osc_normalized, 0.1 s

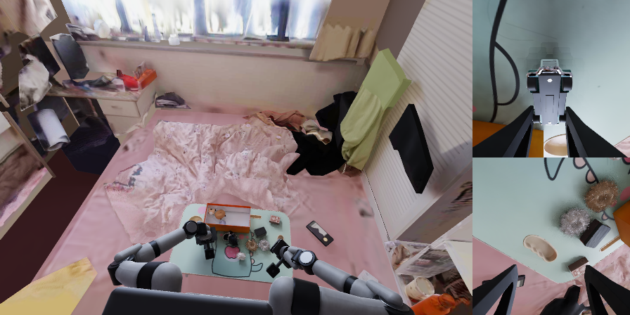R 343 -208 133, 39 16 -91, 53 77 37, 60. L 422 152 36, 17 14 -98, -35 93 7, 28. Camera -122 -30 1197, 71 4 -71, 7 -100 2

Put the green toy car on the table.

[0.000, 0.000, 0.000, 0.000, 0.000, 0.000, -0.37, -0.001, 0.001, -0.005, 0.004, 0.003, 0.001, 0.07]
